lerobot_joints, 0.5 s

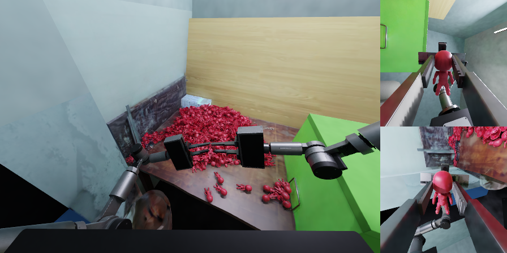R joints 26 73 -64 -112 -75 39 -86, 501 -103 320, 31 89 -33, -19 -29 -94, 29. L joints -112 -115 91 -68 -86 81 -12, 513 -77 309, -3 -94 33, 23 31 92, 26. Torso joints 577. Base. Camera 141 0 720, 78 0 -63, 1 -100 0
{"right_j1.pos": 26.1, "right_j2.pos": 72.7, "right_j3.pos": -63.8, "right_j4.pos": -111.6, "right_j5.pos": -75.5, "right_j6.pos": 38.8, "right_j7.pos": -86.2, "right_grip.pos": 32, "left_j1.pos": -111.7, "left_j2.pos": -115.4, "left_j3.pos": 91.5, "left_j4.pos": -68.1, "left_j5.pos": -86.1, "left_j6.pos": 80.9, "left_j7.pos": -12.2, "left_grip.pos": 28, "t1.pos": 577.0, "forward.pos": 0.0, "left.pos": 0.0, "turn_left.pos": 0.0}

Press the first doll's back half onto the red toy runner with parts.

{"right_j1.pos": 25.9, "right_j2.pos": 72.6, "right_j3.pos": -63.8, "right_j4.pos": -111.2, "right_j5.pos": -76.6, "right_j6.pos": 38.7, "right_j7.pos": -85.6, "right_grip.pos": 0, "left_j1.pos": -111.4, "left_j2.pos": -115.6, "left_j3.pos": 91.9, "left_j4.pos": -69.0, "left_j5.pos": -86.2, "left_j6.pos": 80.7, "left_j7.pos": -12.8, "left_grip.pos": 62, "t1.pos": 577.0, "forward.pos": 0.0, "left.pos": 0.0, "turn_left.pos": 0.0}
